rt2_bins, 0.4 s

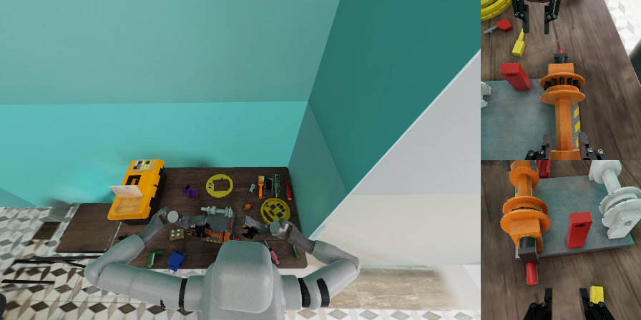R 320 -13 71, 19 69 -70, 96 -26 0, 31. L 306 194 101, -10 -70 -71, -99 14 -1, 32. Camera -48 -1 1192, 64 1 -77, 0 -100 -1

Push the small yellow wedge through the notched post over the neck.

0 142 114 119 127 129 115 149 128 128 128 128 128 128 137
